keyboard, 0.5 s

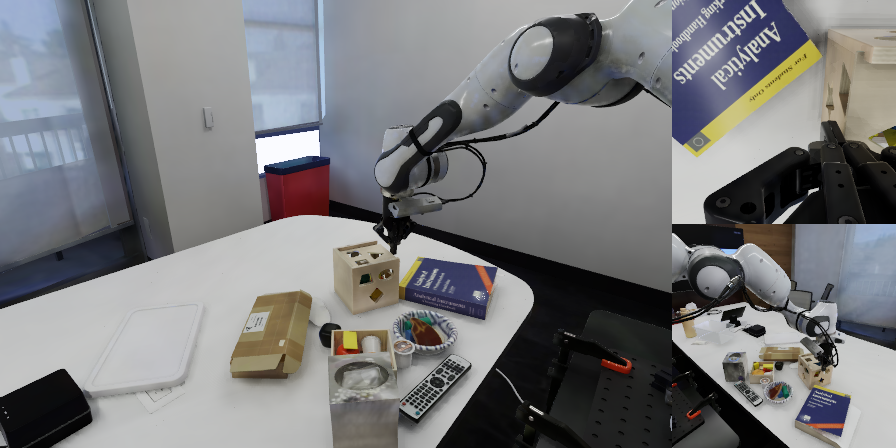R 148 480 1002, -3 100 6, -93 0 -37, 0. Camera 616, -1 37 93, 100 3 0

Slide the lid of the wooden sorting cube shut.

> d20 r18 w3
